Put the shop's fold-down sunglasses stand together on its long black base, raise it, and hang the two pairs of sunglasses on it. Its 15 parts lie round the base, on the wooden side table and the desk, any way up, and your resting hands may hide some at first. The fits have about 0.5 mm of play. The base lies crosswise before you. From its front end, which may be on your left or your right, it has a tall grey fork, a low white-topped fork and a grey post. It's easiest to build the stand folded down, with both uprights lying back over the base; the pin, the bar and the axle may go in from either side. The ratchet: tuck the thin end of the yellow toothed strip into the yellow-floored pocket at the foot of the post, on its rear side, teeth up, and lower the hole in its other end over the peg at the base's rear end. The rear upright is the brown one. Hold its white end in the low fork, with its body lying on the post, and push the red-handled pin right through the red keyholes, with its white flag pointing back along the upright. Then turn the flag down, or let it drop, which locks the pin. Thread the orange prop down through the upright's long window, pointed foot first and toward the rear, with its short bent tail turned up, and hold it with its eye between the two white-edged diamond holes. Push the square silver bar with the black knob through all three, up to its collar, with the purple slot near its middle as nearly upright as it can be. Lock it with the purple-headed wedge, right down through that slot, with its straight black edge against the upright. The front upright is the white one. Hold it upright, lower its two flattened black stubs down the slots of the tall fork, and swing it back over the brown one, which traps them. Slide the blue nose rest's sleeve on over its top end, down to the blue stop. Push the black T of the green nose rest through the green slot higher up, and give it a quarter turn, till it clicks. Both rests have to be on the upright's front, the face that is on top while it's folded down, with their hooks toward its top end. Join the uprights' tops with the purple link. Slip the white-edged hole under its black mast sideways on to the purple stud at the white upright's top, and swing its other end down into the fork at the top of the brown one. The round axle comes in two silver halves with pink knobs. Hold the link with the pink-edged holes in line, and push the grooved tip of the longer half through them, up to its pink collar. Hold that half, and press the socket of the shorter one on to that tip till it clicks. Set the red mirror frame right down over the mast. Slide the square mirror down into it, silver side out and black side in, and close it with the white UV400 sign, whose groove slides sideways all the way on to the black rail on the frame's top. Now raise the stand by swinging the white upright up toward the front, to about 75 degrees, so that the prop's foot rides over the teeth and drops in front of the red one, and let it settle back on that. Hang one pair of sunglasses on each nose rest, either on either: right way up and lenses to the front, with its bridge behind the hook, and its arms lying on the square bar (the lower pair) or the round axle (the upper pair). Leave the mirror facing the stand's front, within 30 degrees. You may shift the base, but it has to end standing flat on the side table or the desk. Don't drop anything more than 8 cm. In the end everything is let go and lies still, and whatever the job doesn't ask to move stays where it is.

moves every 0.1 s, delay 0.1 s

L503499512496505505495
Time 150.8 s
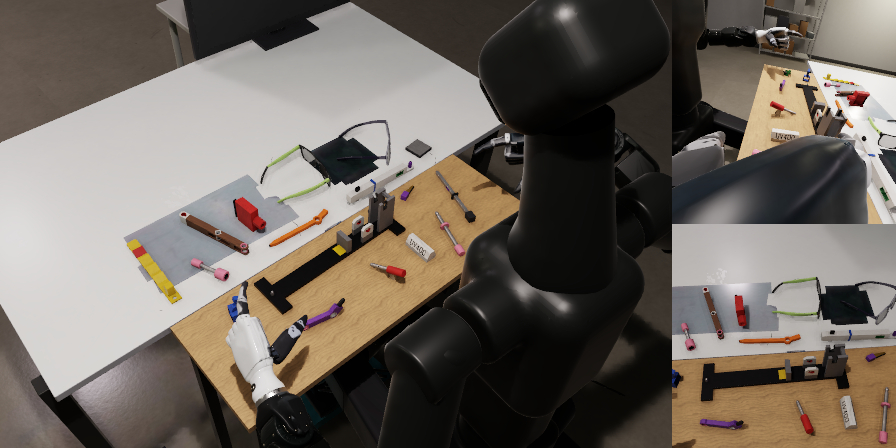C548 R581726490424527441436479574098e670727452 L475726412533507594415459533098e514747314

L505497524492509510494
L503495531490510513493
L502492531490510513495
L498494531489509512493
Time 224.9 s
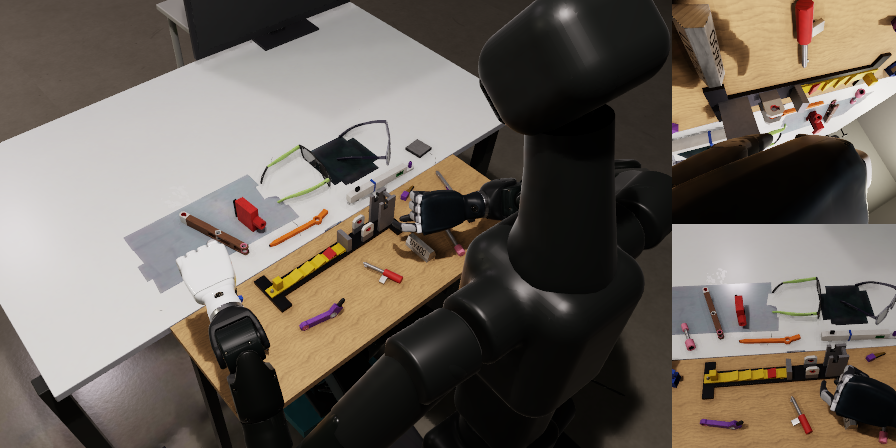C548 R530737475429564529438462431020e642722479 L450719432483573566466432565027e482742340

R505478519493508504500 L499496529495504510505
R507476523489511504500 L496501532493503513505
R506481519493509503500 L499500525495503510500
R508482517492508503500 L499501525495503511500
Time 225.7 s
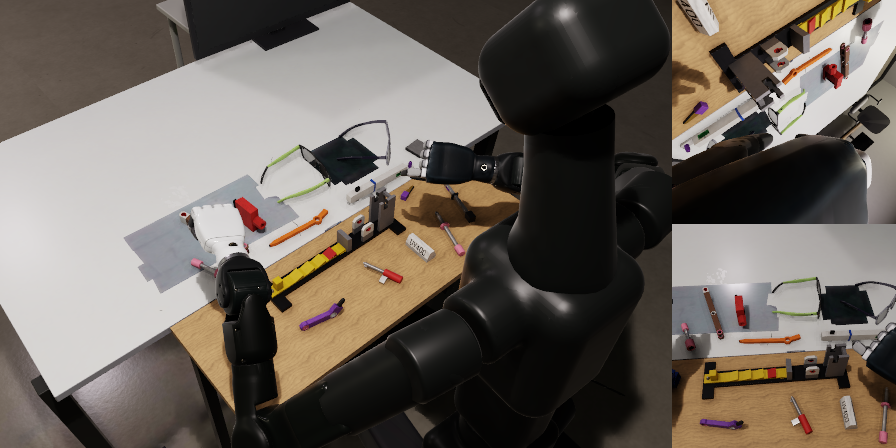C548 R538722492431568526428439467020e648718478 L447725452459574553496440580030e474737356

R520482522485511504500e514502491 L501515527492505516500
R522485520485509504500e515505488 L503518525491506516500
R523488517484508505500 L502519523491506516500e490489510
R524492514483508504500 L503521522491506515500e489487508
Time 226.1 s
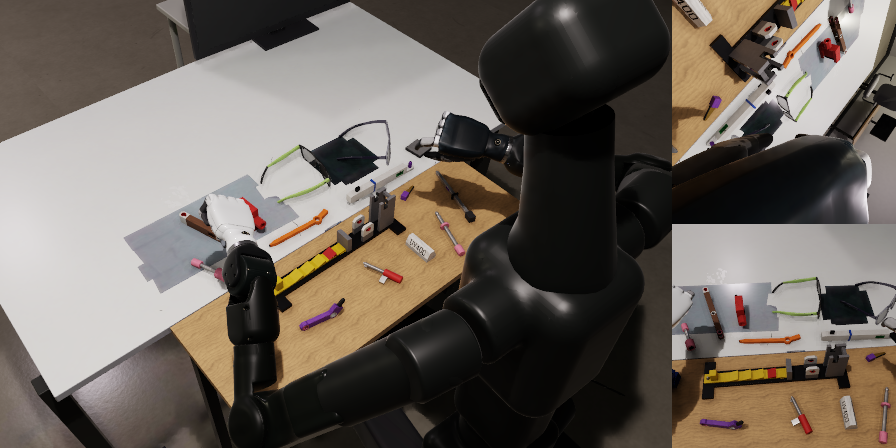C548 R546717499430569518429430492020e654718476 L448733461447570548514451586030e472735361

R526492514483508504500 L501522518491506517500
R527493513484508505500e517504485 L499521515491507517500
R528495512484507505500e517507482 L501524514491507516500
R529500508482506505500 L502525512491507516500
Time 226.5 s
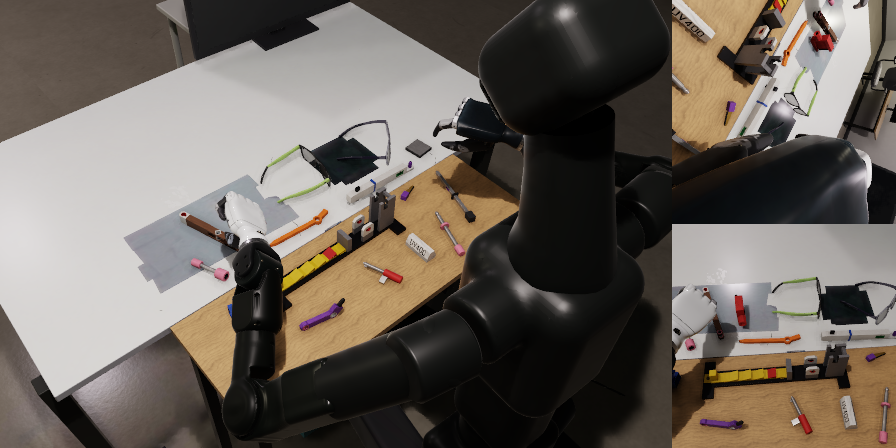C548 R556714504426567508435426517020e661717471 L448742467436561546532467589030e470732365

R530503507483506505500 L504527511490508515500e491488506
R532503507484506505500 L506528510490509514500e490487507
R534504506483506506500 L502526508490509515500
R534505506484506507500e521504473 L499524504491508514500
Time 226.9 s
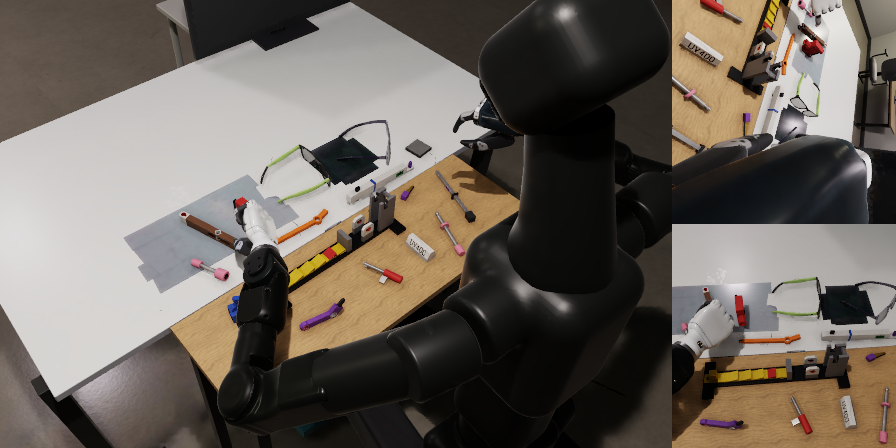C548 R567714506420560498444427539020e668718464 L451754471430554547548486587030e469730367

R532506504487505506500e518506473 L500522503492507512500
R525507501489504505500 L502519502494506509500
R520507500492503504500 L500509501497503505500e494492503
R517504500494503504500 L500503501e494492502
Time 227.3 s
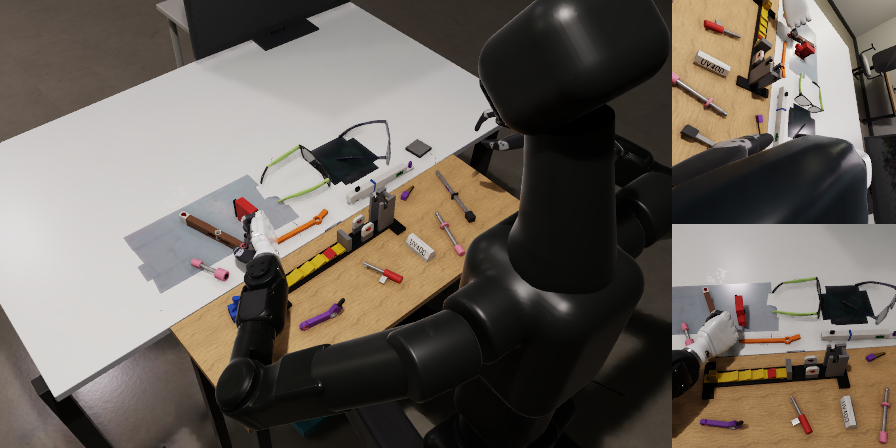C548 R575716507417555494450430550020e674718457 L452760472428550548554497584030e468728369

R515503500495502503500 L497498500
R512502499496502502500 L494497498
R510501500497502502500 L494498498
R509500500497501503500 L495498498
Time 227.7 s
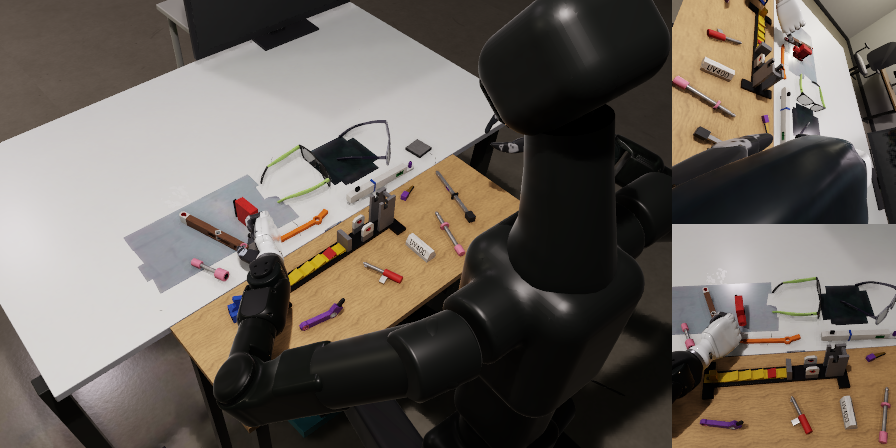C548 R580717507415552493454431556020e676718453 L452760472428550549555498583030e467727369

R508500500497501503500 L497499499
R509500500498502502500 L498499499
R506500500498501502500 Le496495500
R503500499 Le496495500
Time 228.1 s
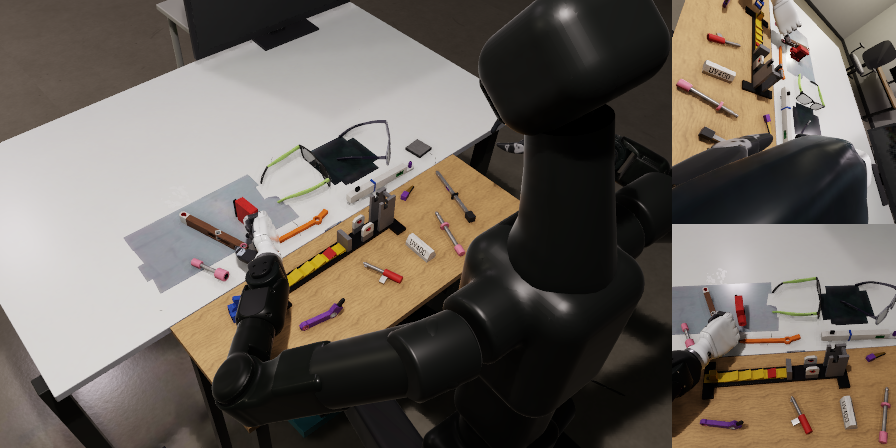C548 R582718507413549492456432559021e678718451 L451760472428550548554497584030e467727369

hold
R501498500
R500498500
R500498500
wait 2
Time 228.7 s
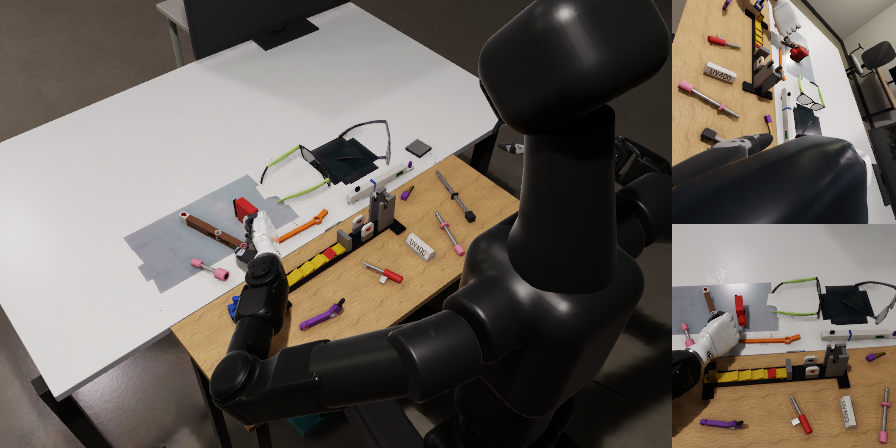C548 R583718507413549492457432559021e678718450 L451759472428550548554498584030e466726369

hold
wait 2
L496504502
L492507504
L493508505501500499500
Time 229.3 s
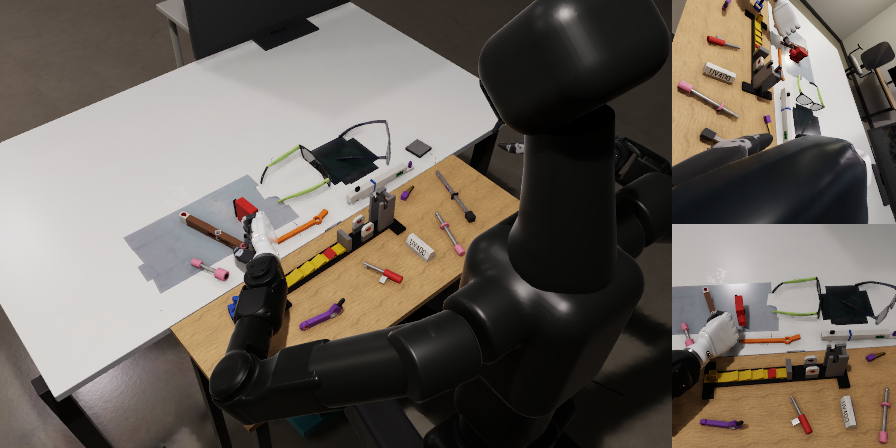C548 R583717507413548492457432559021e678718450 L448761472427550547554498584030e466726370

L498505505
L501505506
L501505507
L500506507
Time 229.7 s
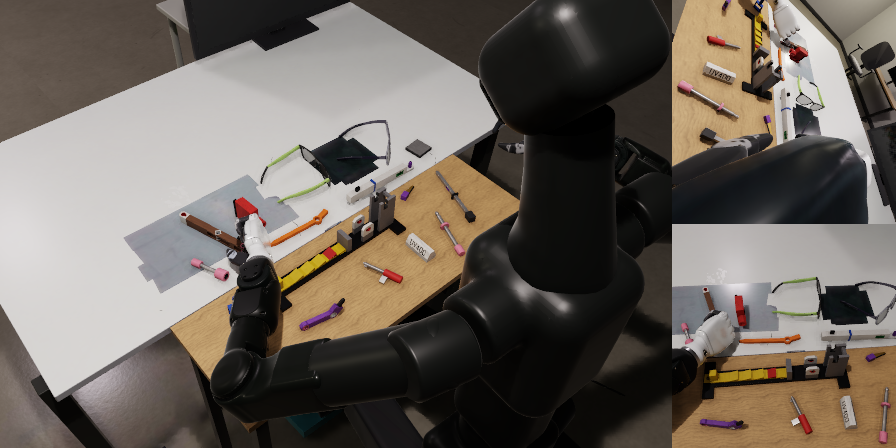C548 R583717507413548492457432559021e678718450 L446763472427550547553497585030e466726371

L501506507
L501506506
L503504505
L505501504
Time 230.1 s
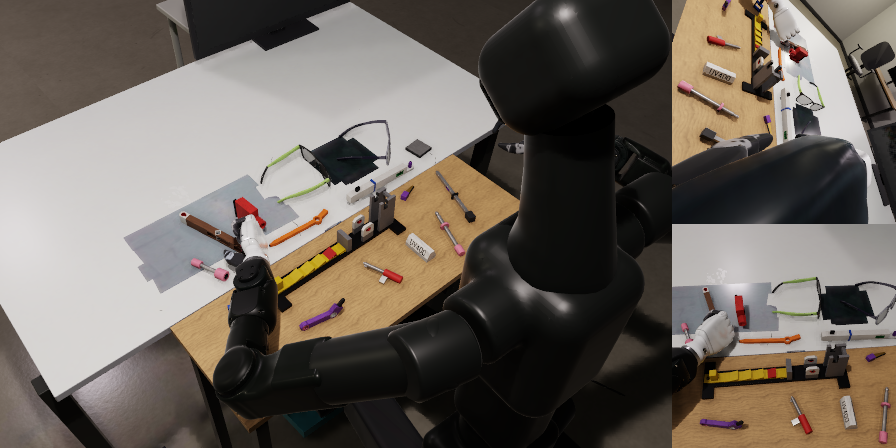C548 R583717507413548492457432559021e678718450 L444765473428550547553497585030e467726372

L506500504
L505500504
L505501504
L506501504
L504501502
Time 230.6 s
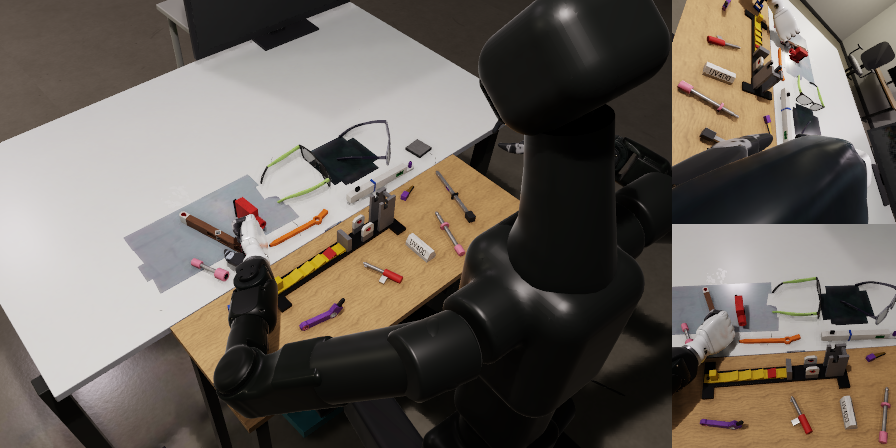C548 R583717507413548492457432559021e678718450 L445765474428550548553496584030e467726372

L502500501
hold
hold
L501500500500500500467
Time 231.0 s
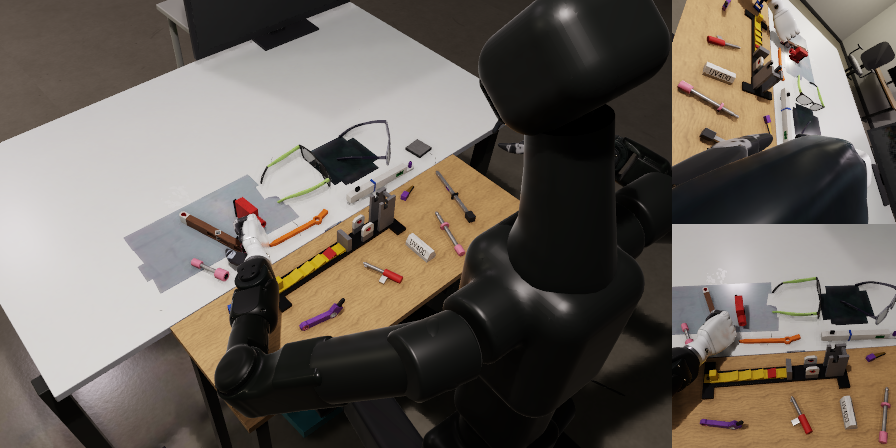C548 R583717507413548492457432559021e678718450 L445765474428550548554496584022e467726373

L501500500500500500467
L500500500500500500491
L499500500500500500490
L500500500500500500490
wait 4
L499479499
L498459499
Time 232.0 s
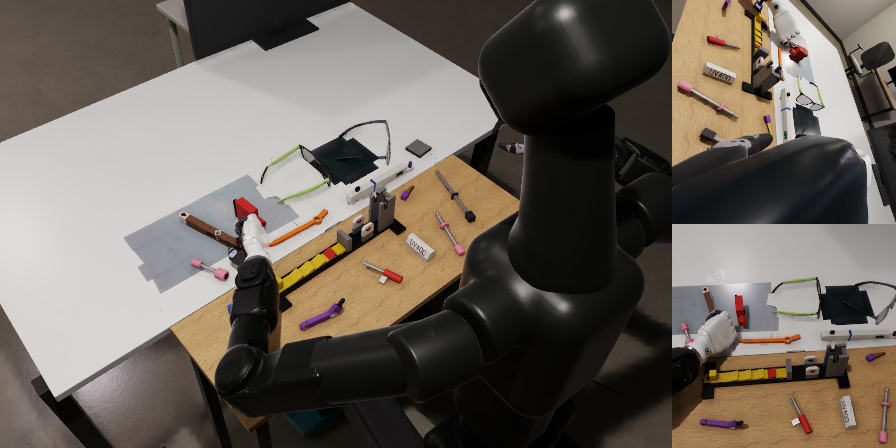C548 R583717507413548492457432559021e678718450 L448762474429551548555497584015e466725373

L495464500
L490479499502498502490
L494495498
L496500497
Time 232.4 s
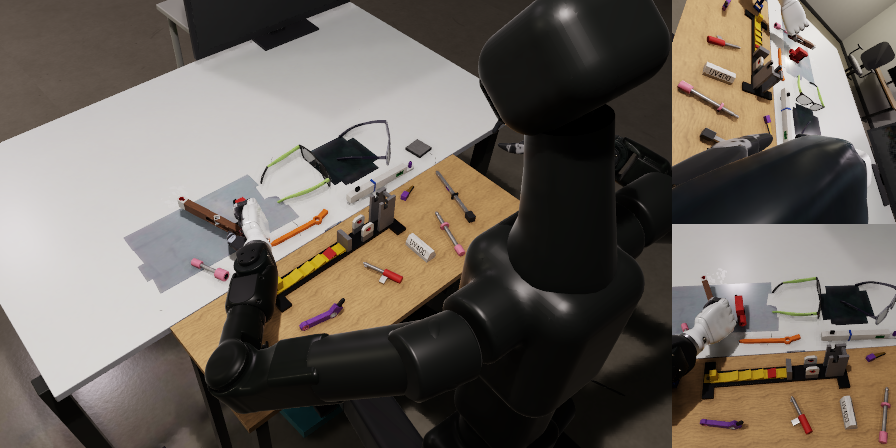C548 R583717507413548492457432559021e678718450 L446754475428549549554496584015e464722372

L497500497
L497500497
L497500498
L498500498
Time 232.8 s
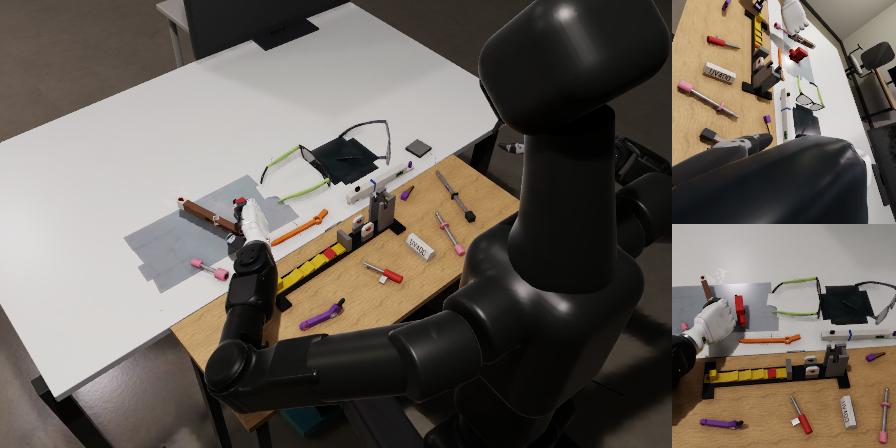C548 R583717507413548492457432559021e678718450 L446754475428549548554496584015e464722372

hold
hold
hold
hold
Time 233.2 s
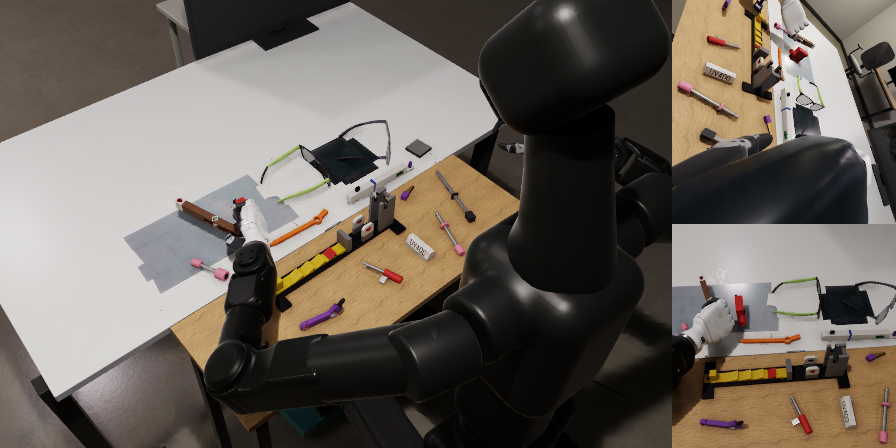C548 R583717507413548492457432559021e678718450 L445754475428550548554496584015e464722372

L500499501500501499490e499498500
L502497502500501496490e498496501
L504494504501502494490e496492502
L505489507502503491490e493488503
L506484509503504488490e492485504
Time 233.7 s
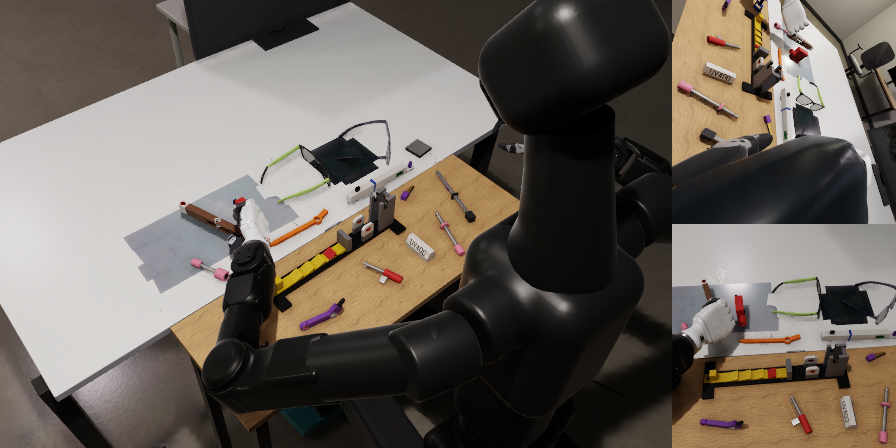C548 R583717507413548492457432559021e678718450 L448754475434557550555491583015e463720372

L507478510503504487490e490481505
L507474510504504485490e489478505
L509469511505504484490e489476505
L507463511506504483490e489475505
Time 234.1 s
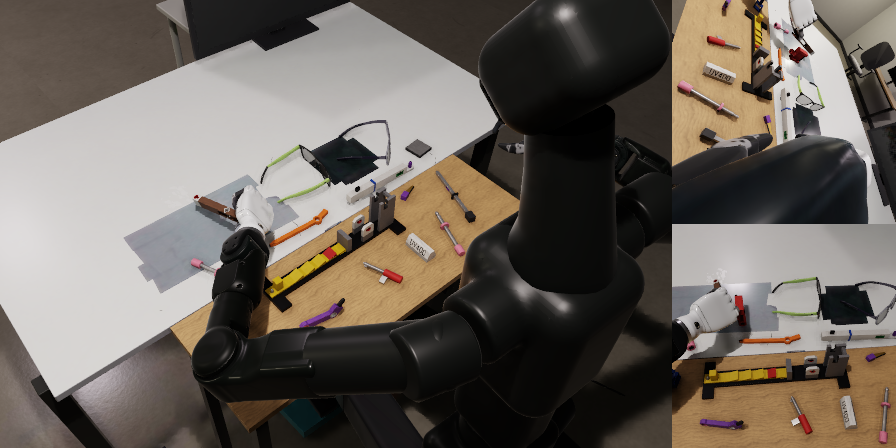C548 R583717507413548492457432559021e678718450 L454745479456569557555471578015e459712374

L507459511507504483490e490474504
L506455510507503483490e490473503
L506454509507503483490e491474503
L504451508508502483490e492474502
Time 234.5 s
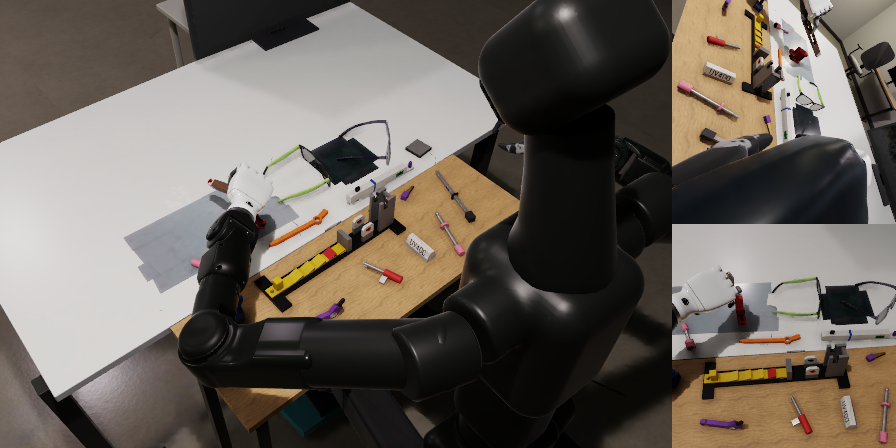C548 R583717507413548492457432559021e678718450 L459729482479573565547449573015e455703374

L502452506508502484490e493476501
L501455505508501486490e494478500
L500459504507501488490e495481500
L499465503506500491490e496484500
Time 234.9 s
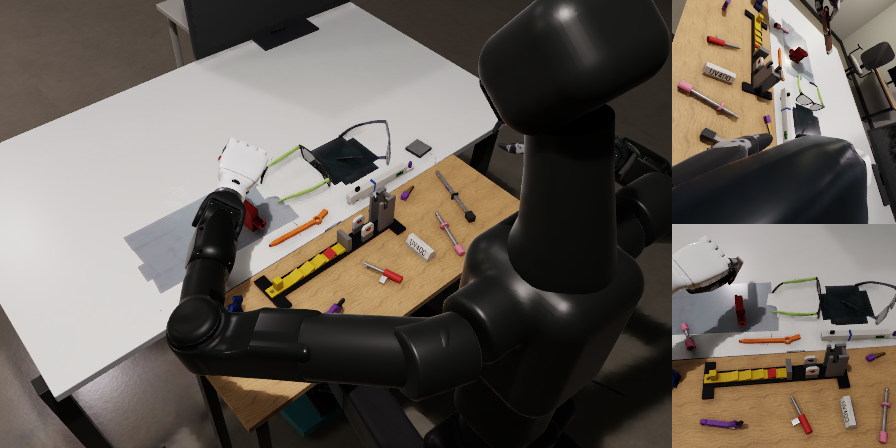C548 R583717507413548492457432559021e678718450 L460715484494571571537436567015e453696375

L498472503505500493490e497487500
L498482502504500496490e498492500
L498491501e499496500
L498496501
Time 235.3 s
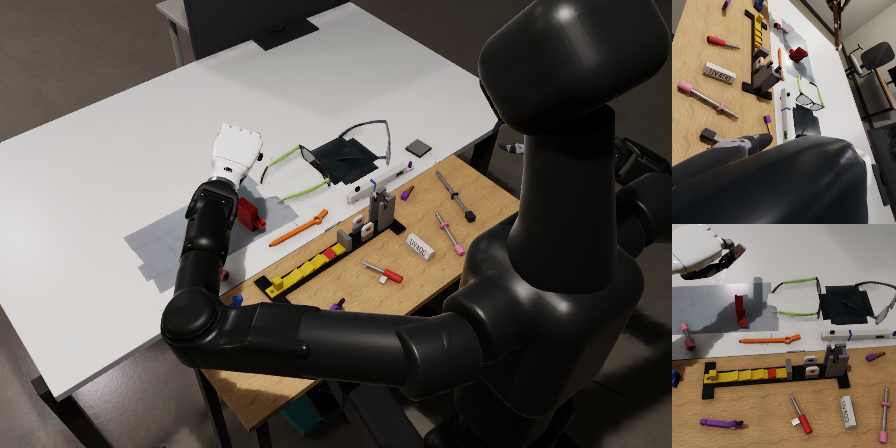C548 R583717507413548492457432559021e678718450 L460708484499568574533431564015e452693375

L499498501
L499497501
L500497501
L500497501
L500498501
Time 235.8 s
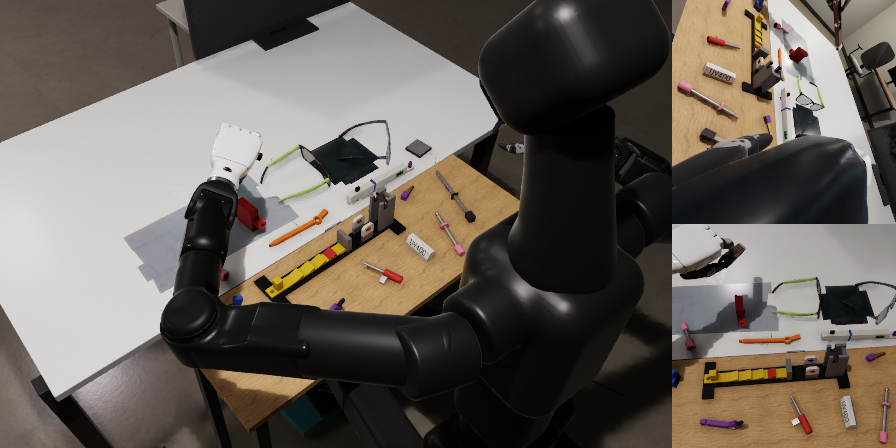C548 R583717507413548492457432559021e678718450 L460708484499567574533430564015e452692375

hold
hold
L500499500e500499500
L502497500500501498490e500499500
L506494500501501495490e500499500
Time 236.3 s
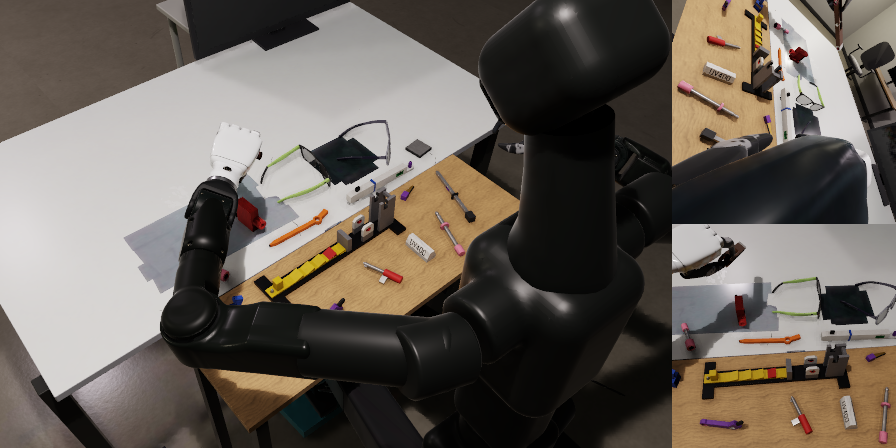C548 R583717507413548492457432559021e678718450 L461707485501567574531429564015e452692375

L509492499502502492490e500499499
L511489499503503491490e499499499
L513486498503503489490e499498498
L515484498504503487490e499498498
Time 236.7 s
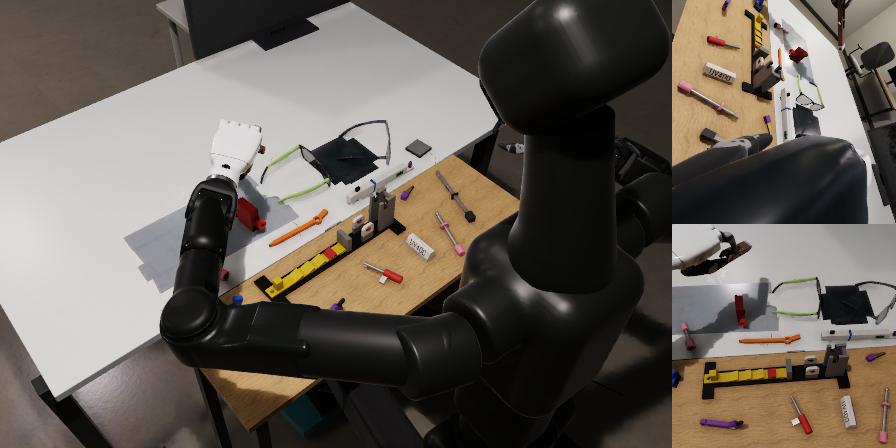C548 R583717507413548492457432559021e678718450 L464703485511563576522423560015e452692374

L515481497504504485490e499497498
L515479497504504483490e499497498
L514476496505503482490e499497498
L514475496505503480490e499497498
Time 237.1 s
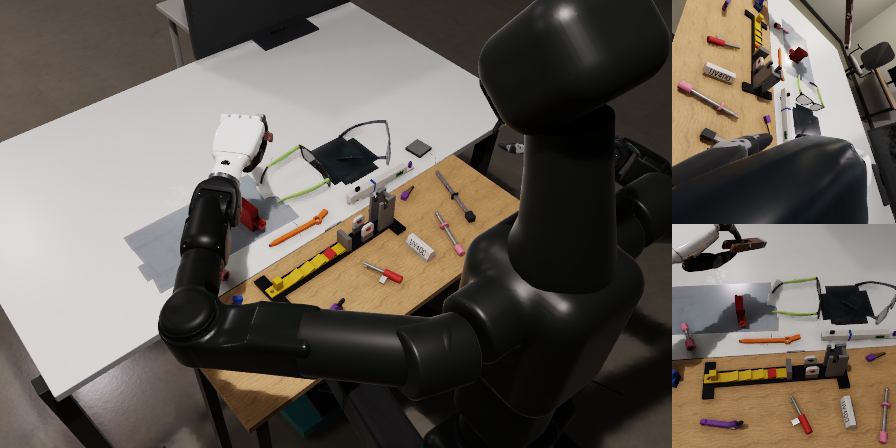C548 R583717507413548492457432559021e678718450 L471692484532551580501415553015e452691374

L511474495505503479490e499496498
L509474495504503478490e499496497
L506473494504503477490e499496497
L504473494504502477490e499496497
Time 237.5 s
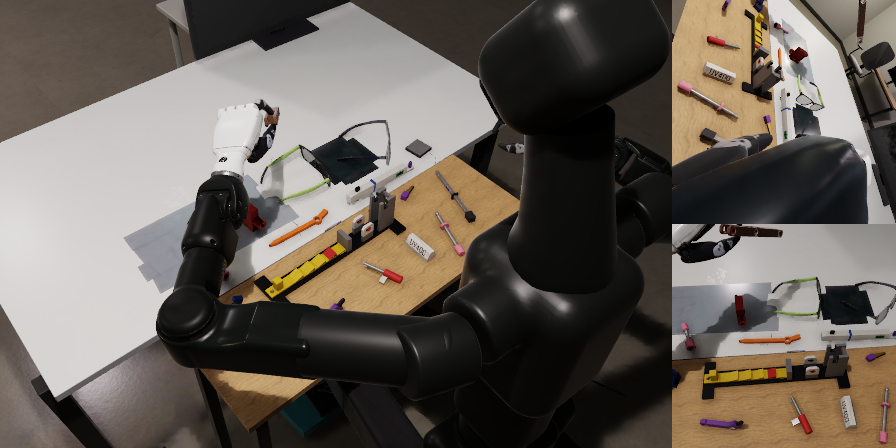C548 R583717507413548492457432559021e678718450 L473682482547534581477416549015e451690373

L501475494503502476490e499496497
L499477494503501475490e499496497
L495479495502500475490e499496497
L494483495501501475490e499496497
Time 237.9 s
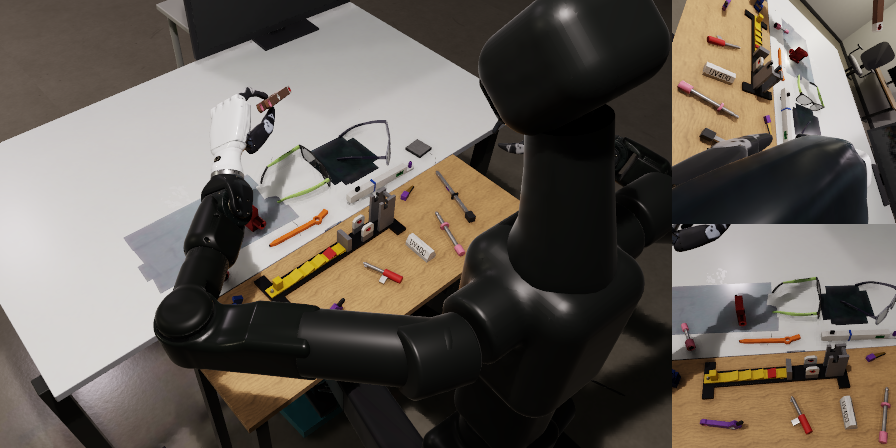C548 R583717507413548492457432559021e678718450 L471671480557507582443431545015e451688372

L491486496500500475490e499496497
L490489497499499475490e499496497
L490492497499499476490e499496497
L490496497498499477490e499496497
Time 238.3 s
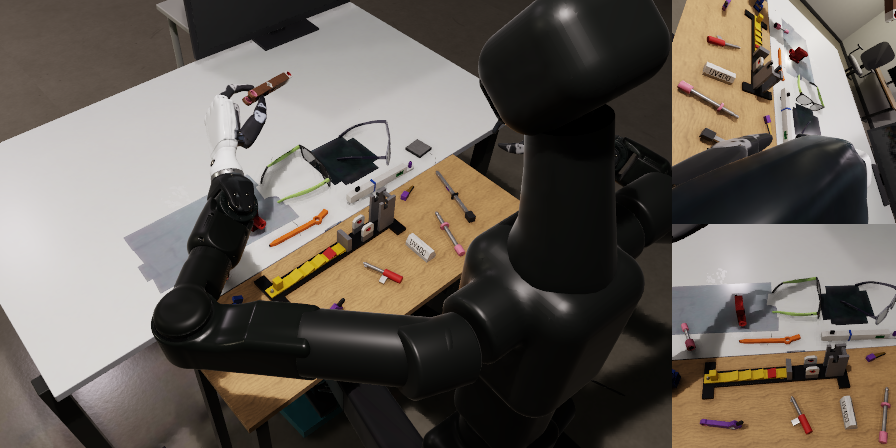C548 R583717507413548492457432559021e678718450 L466667479555489583423454545015e451687371

L489500498497499477490e499497497
L490502498496499478490e499497497
L491505498496498480490e499497497
L491507498495498481490e499496497
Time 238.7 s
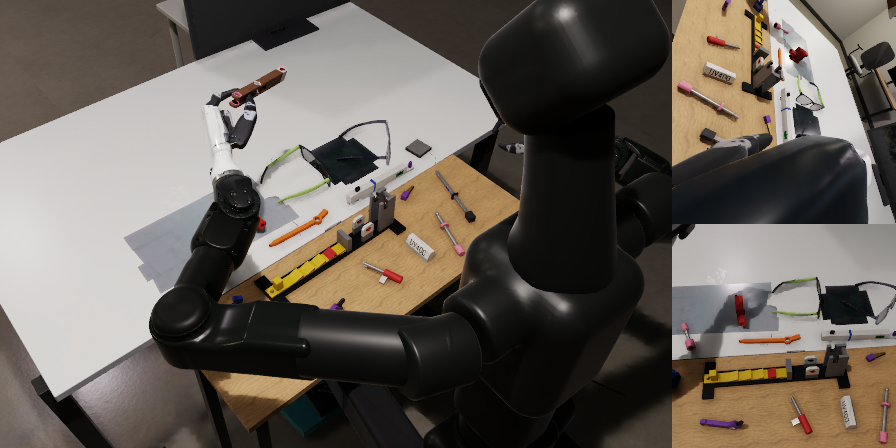C548 R583717507413548492457432559021e678718450 L460668479546477586411485544015e450686370

L493510498495499482490e499497497
L494510498495498484490e499497498
L496511498495498485490e499497498
L498510498495499487490e499497498
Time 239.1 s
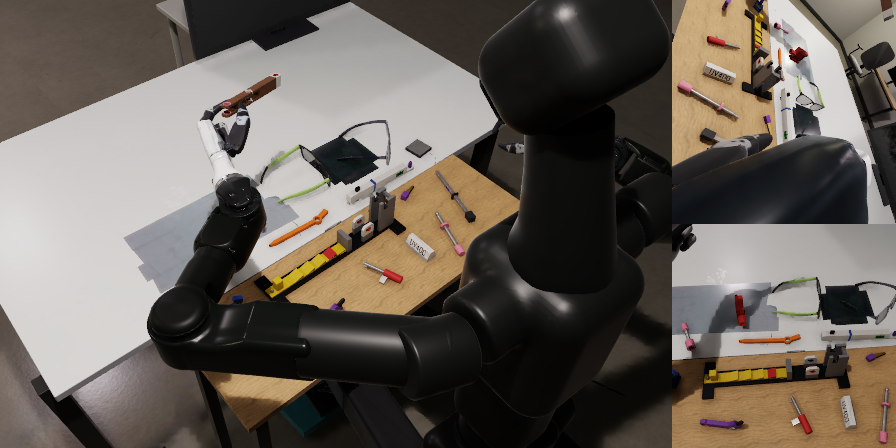C548 R583717507413548492457432559021e678718450 L456674479536473589410514541015e450685370

L499510498496500489490e499498498
L499508498496499490490e500498498
L499507499497499492490e500499499
L501504499498500495490e500499499
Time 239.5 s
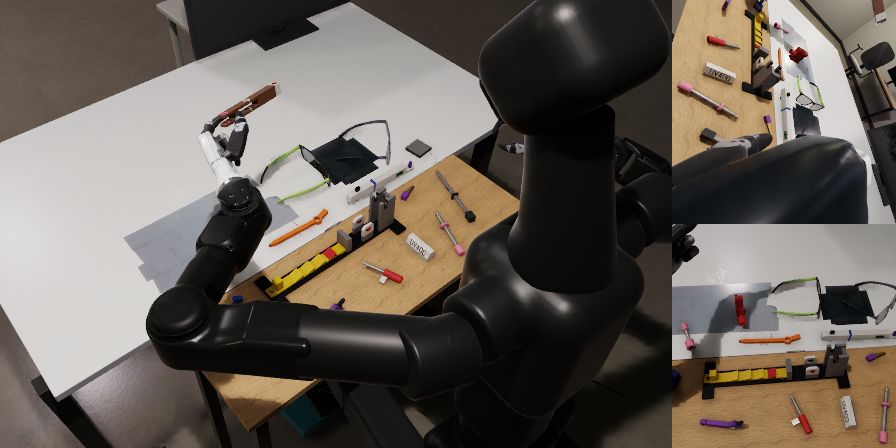C548 R583717507413548492457432559021e678718450 L455678478531474591412528538015e450684369

L501502499e500499499
Le500499499
hold
hold
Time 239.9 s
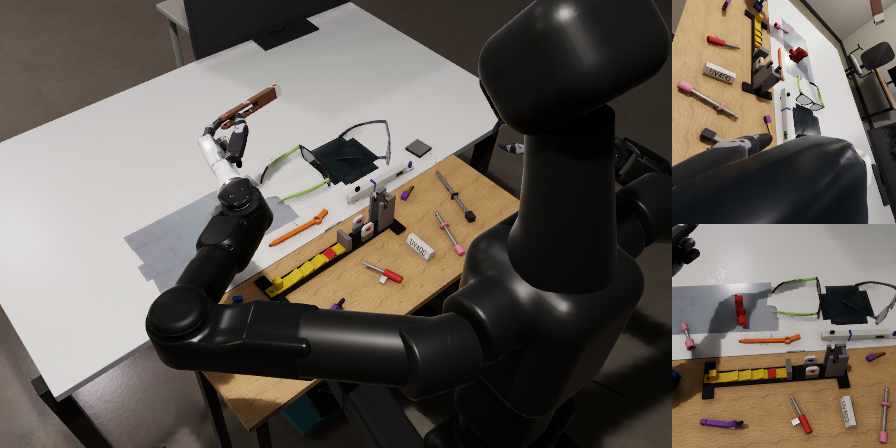C548 R583717507413548492457432559021e678718450 L455678478531474592413530538015e450684369

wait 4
L502504500499500498490e500501500
L506514501496501493490e500503501
L512529501492502487490e501505502
L519543500489502481490e502508504
L528556498485503477490e502511506
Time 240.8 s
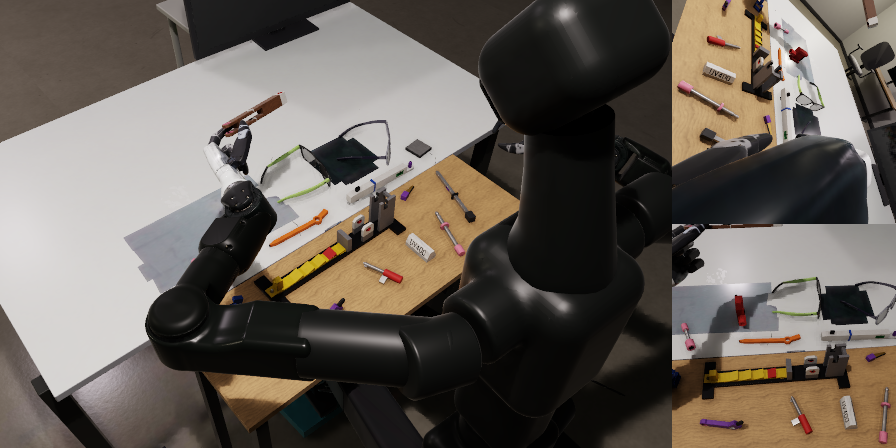C548 R583717507413548492457432559021e678718450 L458687478527477594420548535015e450685369

L537564495481504475490e503513507
L543567490479505474490e503514508
L548566485478505474490e504514507
L550562480478505476490e504514507
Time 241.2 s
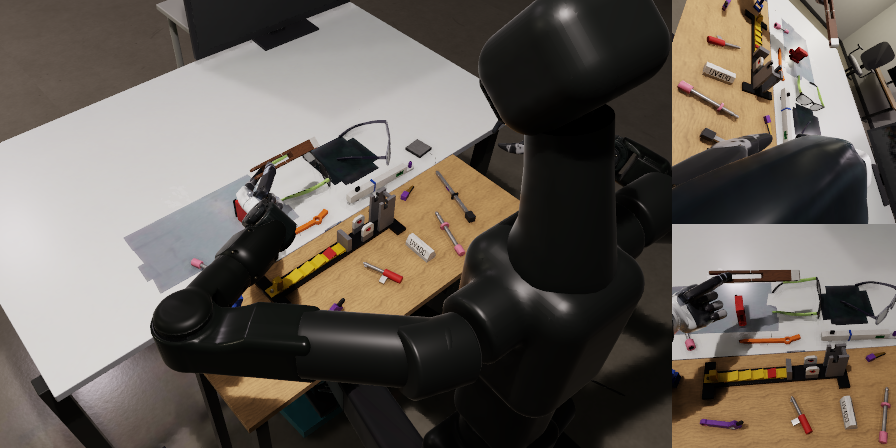C548 R583717507413548492457432559021e678718450 L472713474526495597446582518015e451689371

L549554477479505479490e504513507
L544545477481504483490e504512506
L535533481485503487490e503510506
L524520488491503492490e502507504
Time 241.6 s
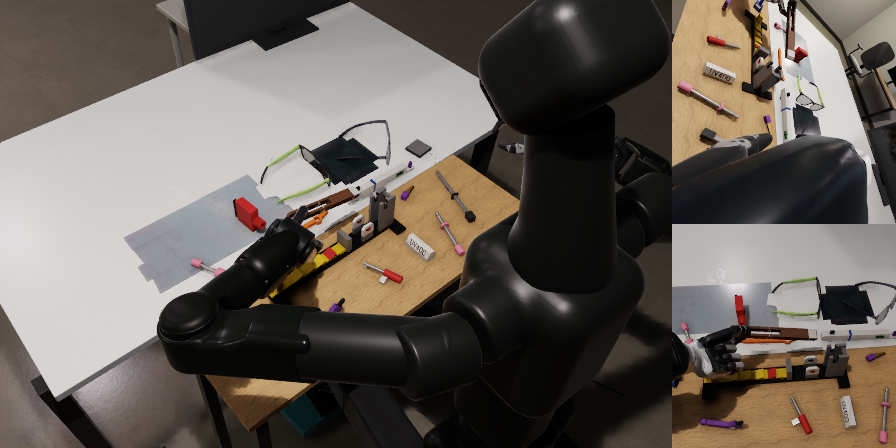C548 R583717507413548492457432559021e678718450 L487732465531514594469595496015e452692372

L512508496497502497490e501504503
L506503500
L505502501
L505501501
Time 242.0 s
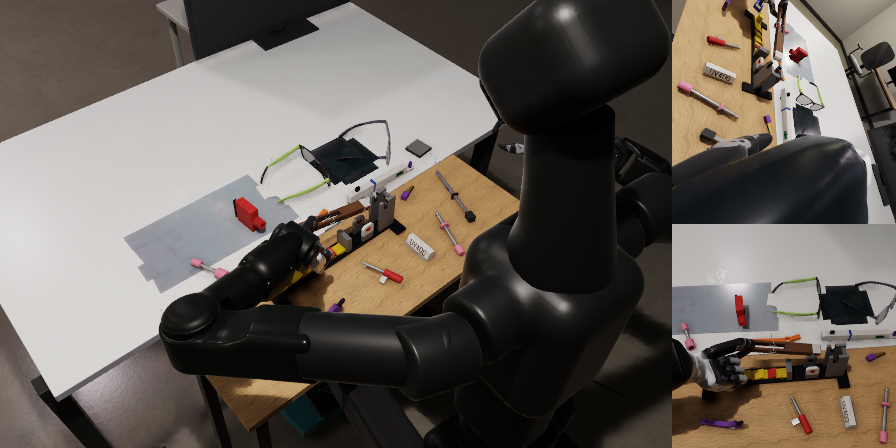C548 R583717507413548492457432559022e678718450 L489734463532516593471596494015e452693373

L505501501
L505501501
L503501501
hold
hold
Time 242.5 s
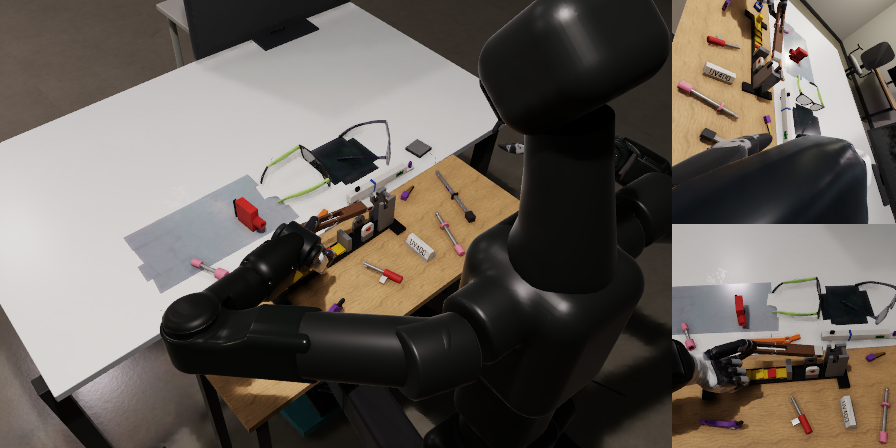C548 R583717507413548492457432559022e678718450 L490734463533516593472596494015e452694373

hold
L499503500
L499506499
L499508499
L498508499
L498508499
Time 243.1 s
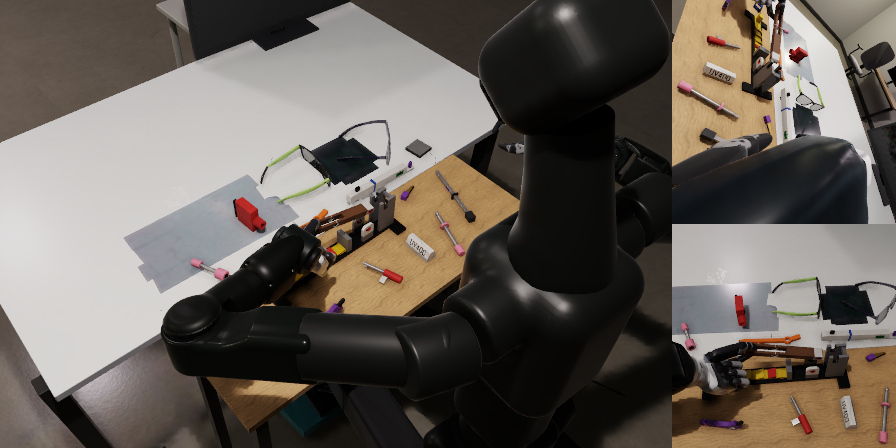C548 R583717507413548492457432559022e678718450 L490737463533516593472596493015e452695372

L498507499
L499504500
hold
hold
